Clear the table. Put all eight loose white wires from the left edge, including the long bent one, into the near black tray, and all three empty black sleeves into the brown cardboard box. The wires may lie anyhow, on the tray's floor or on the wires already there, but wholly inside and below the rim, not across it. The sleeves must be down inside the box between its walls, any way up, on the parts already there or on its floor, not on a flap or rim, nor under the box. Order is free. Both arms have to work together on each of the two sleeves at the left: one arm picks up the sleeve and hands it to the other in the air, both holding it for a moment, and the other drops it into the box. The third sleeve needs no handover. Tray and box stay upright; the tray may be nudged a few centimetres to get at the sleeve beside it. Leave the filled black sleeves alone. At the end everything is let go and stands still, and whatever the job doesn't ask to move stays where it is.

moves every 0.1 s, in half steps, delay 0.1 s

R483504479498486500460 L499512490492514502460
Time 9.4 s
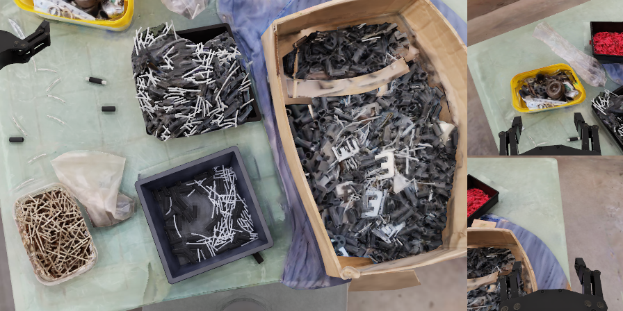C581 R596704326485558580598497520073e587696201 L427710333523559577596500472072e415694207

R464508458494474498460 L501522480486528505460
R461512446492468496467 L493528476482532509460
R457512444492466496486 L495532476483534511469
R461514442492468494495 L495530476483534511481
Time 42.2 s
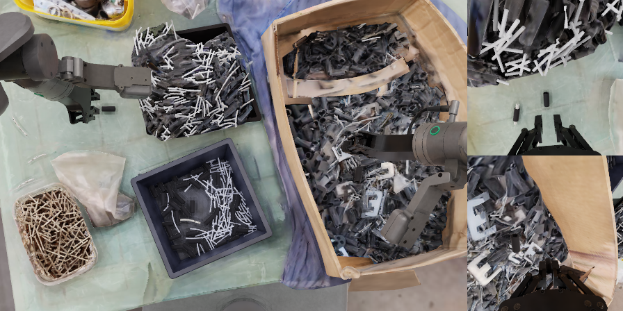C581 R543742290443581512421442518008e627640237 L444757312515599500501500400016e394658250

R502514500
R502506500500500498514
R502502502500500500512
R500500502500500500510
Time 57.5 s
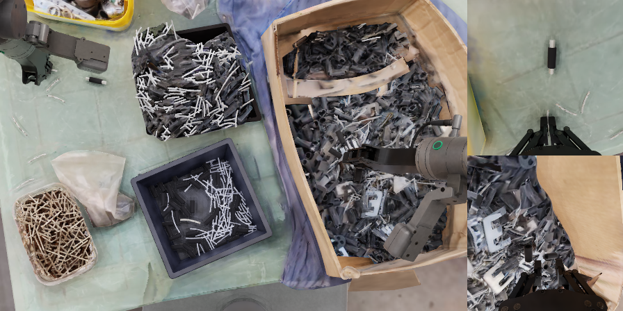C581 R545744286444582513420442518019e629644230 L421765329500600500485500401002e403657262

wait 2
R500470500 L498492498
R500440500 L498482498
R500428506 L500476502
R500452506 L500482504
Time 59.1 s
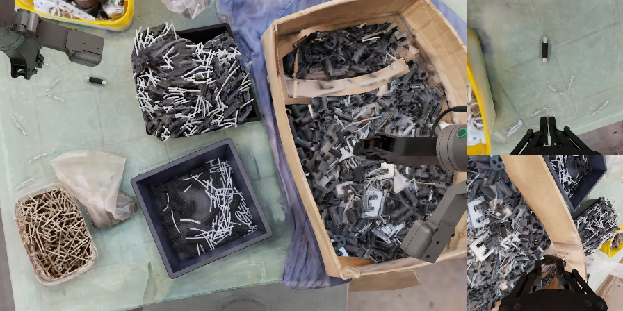C581 R545722286444582513420442518019e632637224 L422749326500600499485499401002e396649258

L533488448
L537498442
L535502438
L537502438
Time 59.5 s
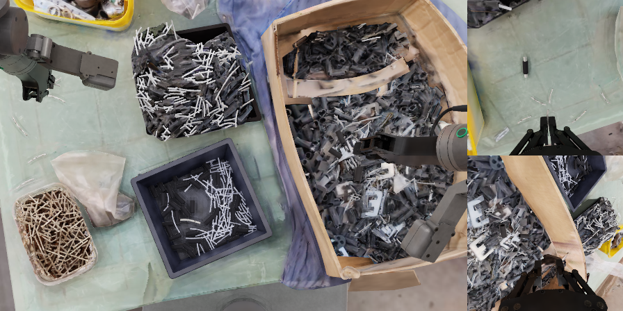C581 R545722286444582513420442518019e632637224 L429747315500600500485500401002e392647253

L537500438
L537500440500502496499
L537502440500504492499
L543502446498504492499e491492488
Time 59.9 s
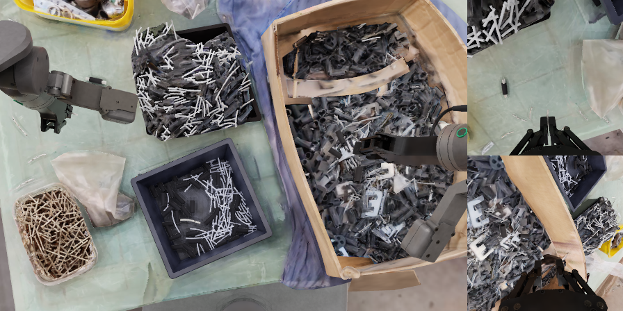C581 R545722286444582513420442518019e632637224 L436748303502600500484500401002e389647249

L552500453498504494499e498496498
L561498471500506494499
L569498478500506492499
L571500482498504492499
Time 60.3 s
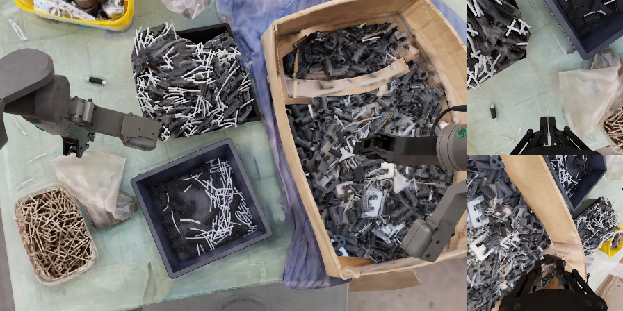C581 R545722286444582513420442518019e632637224 L447748296507600499481500402002e389647249

L569500484498504492499
L567500477500504492499
L564498469500504492499
L558500455498506492499
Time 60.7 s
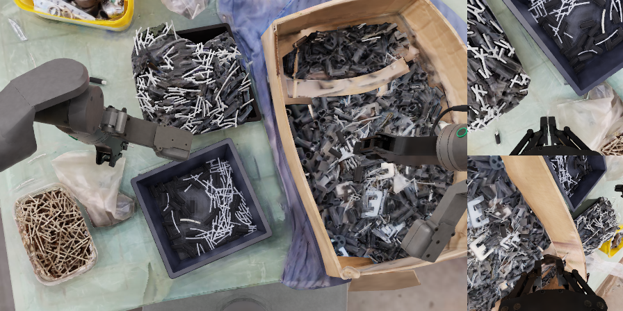C581 R545722286444582513420442518019e632637224 L460748292511599497479500402002e392650252

L550500451498506494499
L545500444498504494499
L545500442498504492499
L543500440498504494499
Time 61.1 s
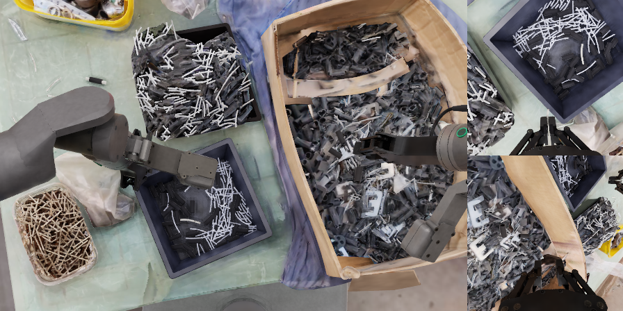C581 R545722286444582513420442518019e632637224 L470748281516599496476500403002e393653252

L541500442
L545502442e512532497
L545508442e516538497
L538528454
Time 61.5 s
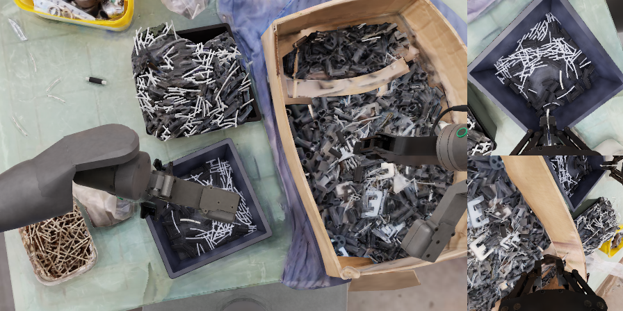C581 R545722286444582513420442518019e632637224 L477748270516599496475500403002e395658252

L530548468
L517558483
L510558492
L504534498500498500514
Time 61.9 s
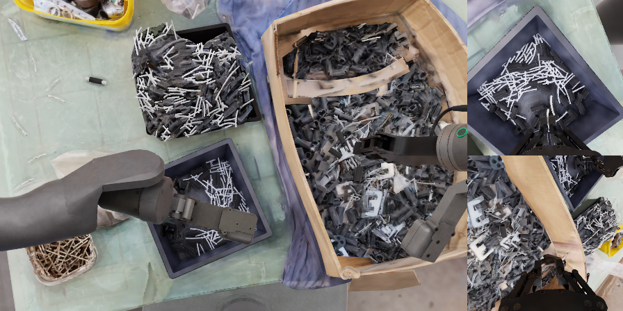C581 R545722286444582513420442518019e632637224 L482758267517598495475500403002e399664252

L500512498500498500509
L500502500500500500506
hold
hold
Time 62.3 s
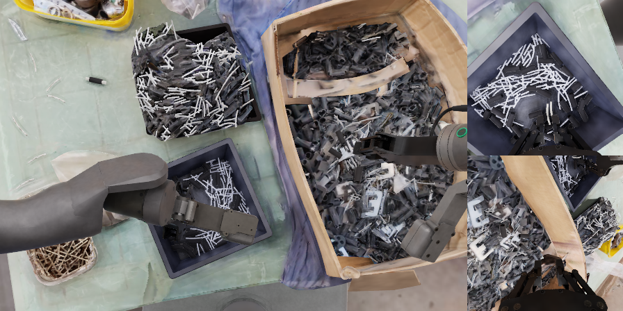C581 R545722286444582513420442518019e632637224 L482760266517598495475500403011e399666251

hold
L498482502
L494464502
L490444505
L488432505
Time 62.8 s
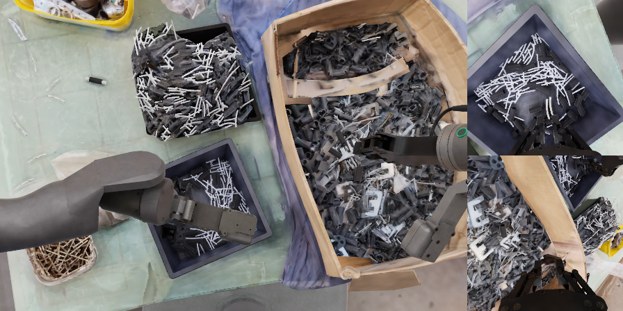C581 R545722286444582513420442518019e632637224 L481754266517598495475499403011e398663252

L494454506
L498484504
hold
hold
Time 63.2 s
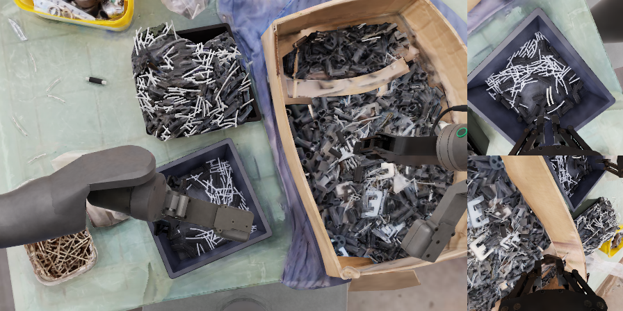C581 R545722286444582513420442518019e632637224 L480748267517598496475500403011e396659252

hold
L481500515500500502500
L460500534500502504500
L447502551
L445502553502502506500
L443502551502502506500
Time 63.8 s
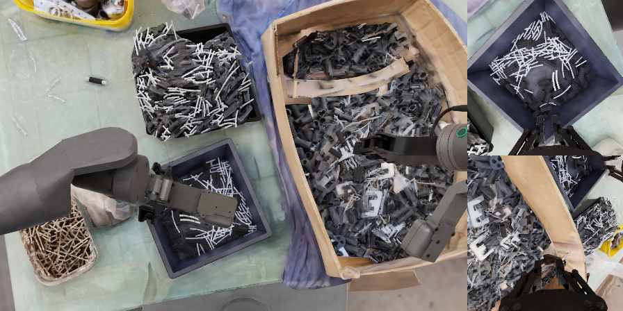C581 R545722286444582513420442518019e632637224 L472749274515599495473499404011e393656251

L445500551502502506500
L443502553502500506500
L445502551502502506500
L445502551502502506500
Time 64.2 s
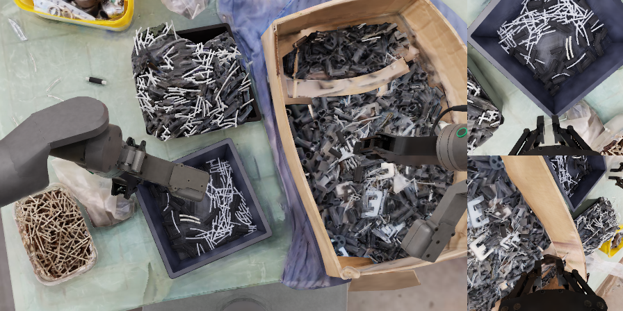C581 R545722286444582513420442518019e632637224 L461749284511599496471499404011e391651250

L445502551
L445502551502500504500
L443500551502502506500
L445500551502502506500
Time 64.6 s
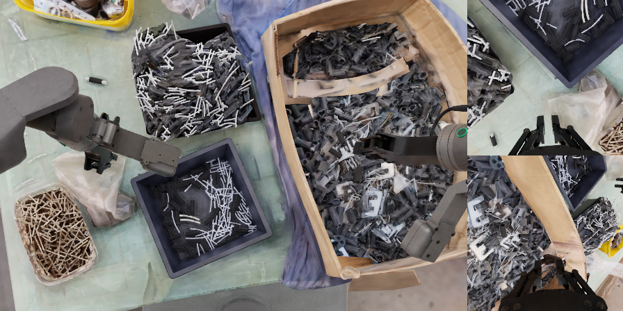C581 R545722286444582513420442518019e632637224 L451749293509600497469499405011e390649249

L443502551502502506500
L442502549502502506500
L445500551
L445502551502500506500
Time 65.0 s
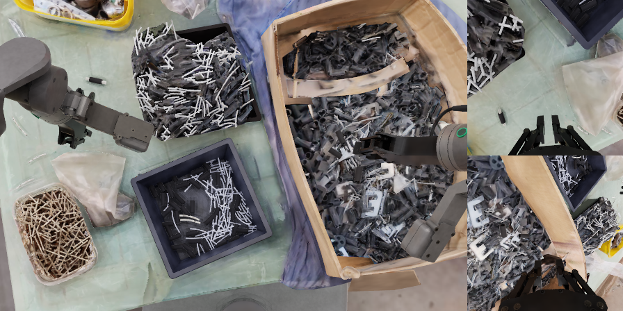C581 R545722286444582513420442518019e632637224 L440749303506600497467499406011e390647250

L445502551502502506500
L469500530
L471504525
L471506527502502502500
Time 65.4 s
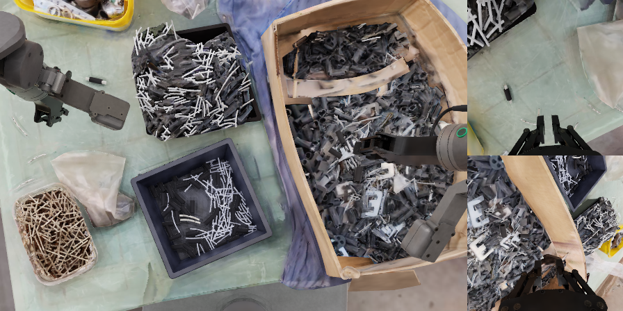C581 R545722286444582513420442518019e632637224 L433750310503600498466500406011e390647251

L467506530
L481504519
L487510515500500502500
L489514513
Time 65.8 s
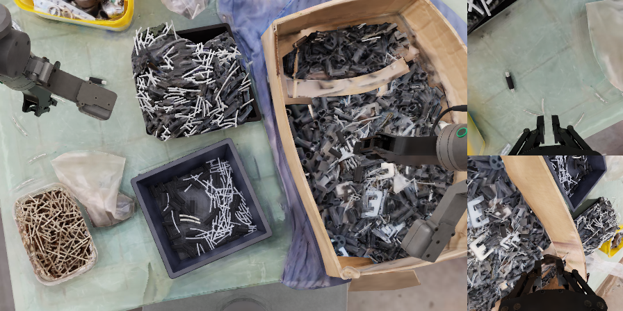C581 R545722286444582513420442518019e632637224 L428751314502600499466500406011e391647252

L489516511502502502500
L490516507
L492514504e507496512
L492514506500500502500e509494514
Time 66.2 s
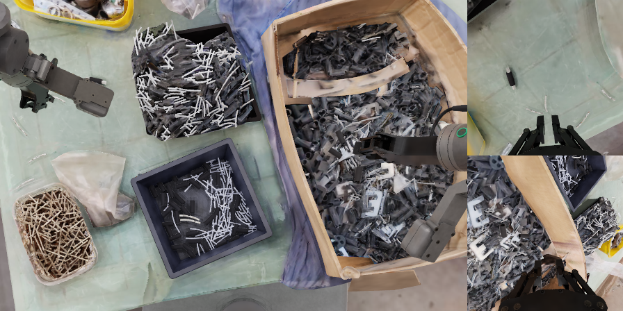C581 R545722286444582513420442518019e632637224 L426754315502600500465500406011e392648253

L491510510
L494508508
L498504504
hold
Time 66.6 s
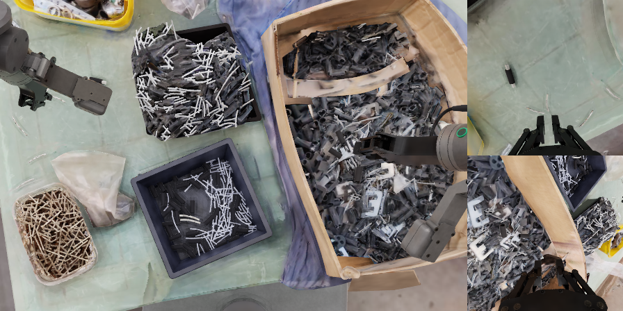C581 R545722286444582513420442518019e632637224 L425755317500600500465500406011e393648255

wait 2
L500530500
L500558498
L498554494
L498534494
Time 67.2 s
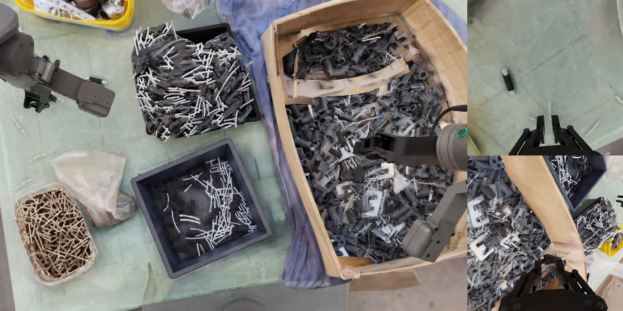C581 R545722286444582513420442518019e632637224 L425763317500600500465500406011e395650256

L498516500
L500512500
L500506500500502500489
L500504498500502502490
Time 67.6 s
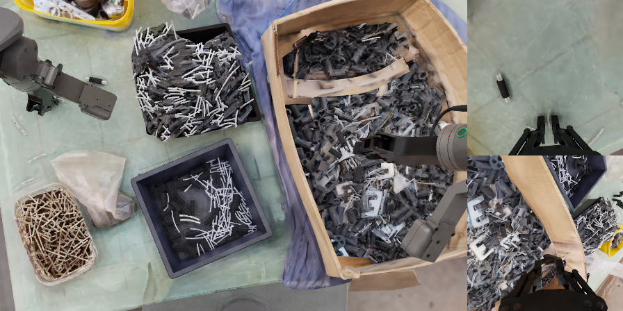C581 R545722286444582513420442518019e632637224 L425765317501600500465500406004e396652257

hold
hold
hold
hold
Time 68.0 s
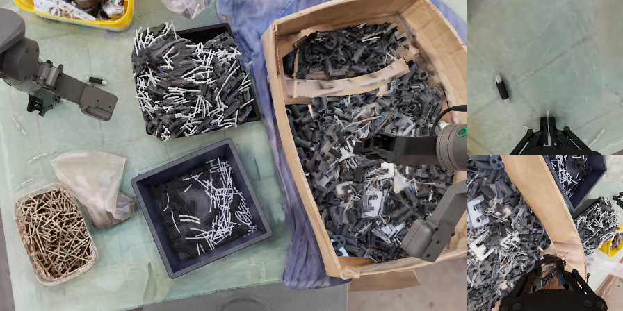C581 R545722286444582513420442518019e632637224 L425765317500600500465500406002e396651257

L500486498
L500472498
L498434504
L498406506
L501432512
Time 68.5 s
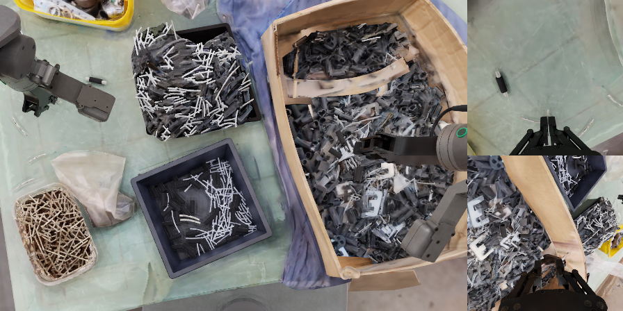C581 R545722286444582513420442518019e632637224 L425755315499600499464499407002e394649255

L503474510
L502496500
hold
hold
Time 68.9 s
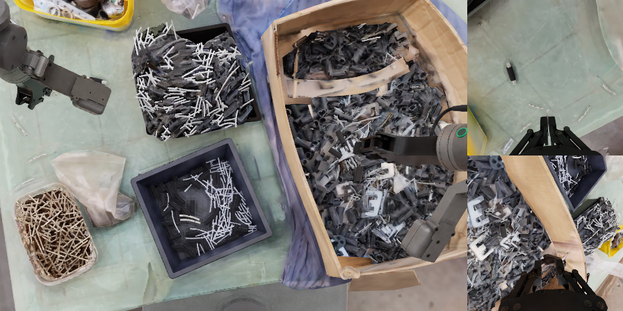C581 R545722286444582513420442518019e632637224 L425752316499600500464500407002e392646254

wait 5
L510478493
L519458485
L537464474500504496499
L548482464500508496499
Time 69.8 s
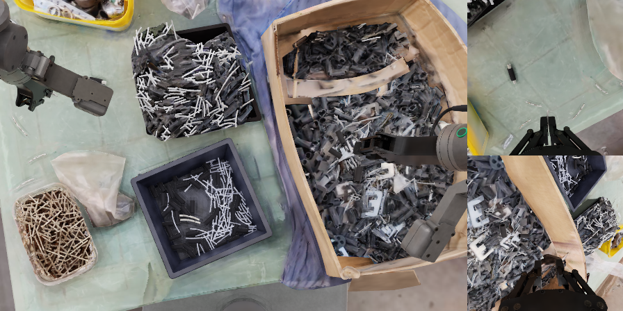C581 R545722286444582513420442518019e632637224 L429746314500600500464500407002e391644252

L554494455498512496499
L554500453498514496499
L552502453498512496499
L552504451498512496499
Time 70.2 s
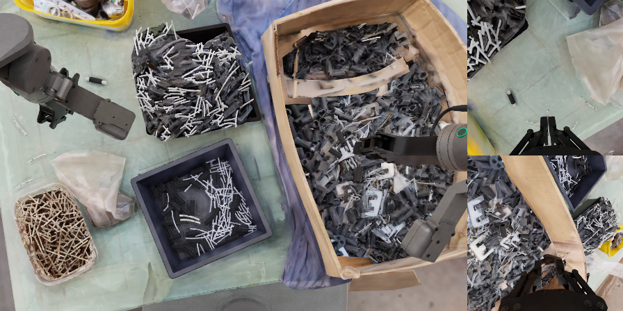C581 R545722286444582513420442518019e632637224 L439745305503600499457500410002e390644251

L552504453498512496499
L554504451496512496499
L554502453498512496499
L556502453498512496499e507498512
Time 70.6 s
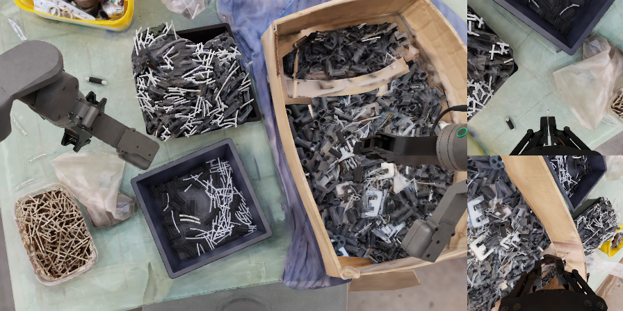C581 R545722286444582513420442518019e632637224 L450745296505600497450500413002e390644252

L556504453498512494499e509498516
L556502455498514496499
L554500453496514496499
L556500453496514496499
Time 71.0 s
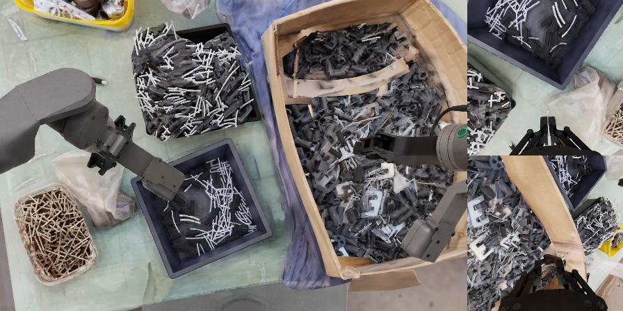C581 R545722286444582513420442518019e632637224 L460745287508600494443500418002e392645254

L554502451496512496499
L554504451498512496499
L554504451498512496499
L556504451496514496499
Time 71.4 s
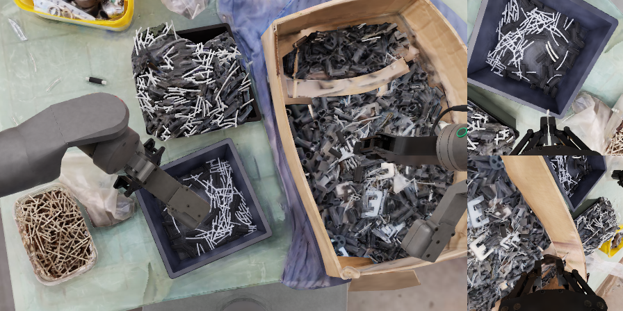C581 R545722286444582513420442518019e632637224 L471745278510599492437500422002e396647258

L554514453496514496499
L550524455498512496499
L536544464498510496499
L527558473496510496499
